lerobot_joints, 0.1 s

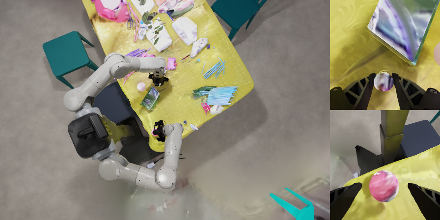R joints 15 -46 -43 -101 21 -30 64, 274 -150 76, -47 17 -87, 34 94 0, 81. L joints 163 79 -103 -64 -56 -31 -44, 466 162 33, -17 -20 -97, -77 64 0, 28. Camera 324 -162 1429, 6 9 -99, 87 -49 1
{"right_j1.pos": 14.5, "right_j2.pos": -46.5, "right_j3.pos": -42.7, "right_j4.pos": -101.1, "right_j5.pos": 21.2, "right_j6.pos": -30.3, "right_j7.pos": 63.8, "right_grip.pos": 99, "left_j1.pos": 163.2, "left_j2.pos": 79.4, "left_j3.pos": -103.4, "left_j4.pos": -64.4, "left_j5.pos": -55.8, "left_j6.pos": -30.6, "left_j7.pos": -44.3, "left_grip.pos": 35}

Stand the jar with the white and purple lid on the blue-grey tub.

{"right_j1.pos": 14.5, "right_j2.pos": -46.5, "right_j3.pos": -42.7, "right_j4.pos": -101.1, "right_j5.pos": 21.2, "right_j6.pos": -30.3, "right_j7.pos": 63.8, "right_grip.pos": 100, "left_j1.pos": 162.5, "left_j2.pos": 79.5, "left_j3.pos": -103.4, "left_j4.pos": -65.0, "left_j5.pos": -56.1, "left_j6.pos": -30.5, "left_j7.pos": -44.6, "left_grip.pos": 20}
